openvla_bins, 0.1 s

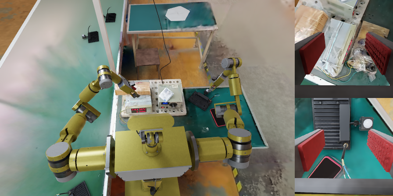R 526 -81 1384, -13 42 90, 64 -66 40, 58. L -76 -38 1160, 43 30 85, 42 77 -48, 55. Camera 1323, -2 -53 -85

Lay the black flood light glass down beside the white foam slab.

done
